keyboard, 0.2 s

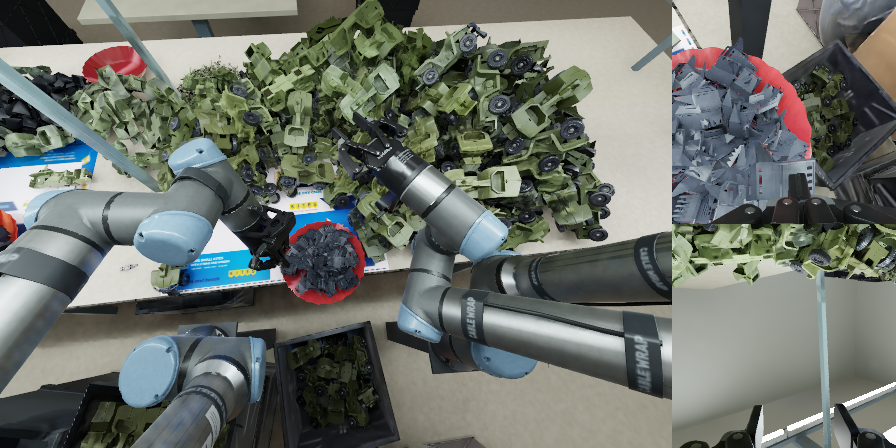R 28 353 342, -68 0 73, -73 0 -68, 52. L -114 585 130, 32 88 -35, -43 -19 -88, 2. Camera 759, 2 93 37, 100 -2 0

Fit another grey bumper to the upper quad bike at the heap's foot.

R> a4 f3 s5 q1 L> a10 r19 w11 i7 e5 l10 x2
